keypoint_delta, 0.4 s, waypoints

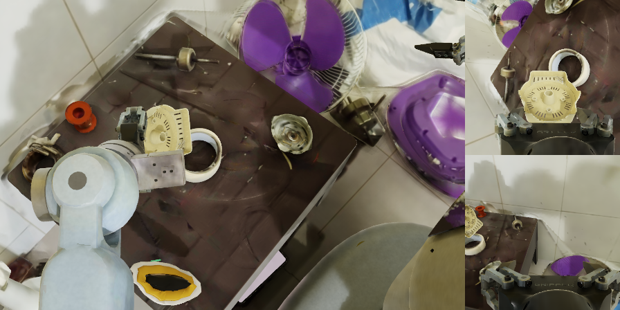R 301 700 497, -71 58 40, 49 -1 87, 103. L -136 798 335, 4 84 54, 8 54 -84, 83. Camera 951, 0 93 37, 100 0 0

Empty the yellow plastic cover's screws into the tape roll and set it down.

L518498501470486533524495495
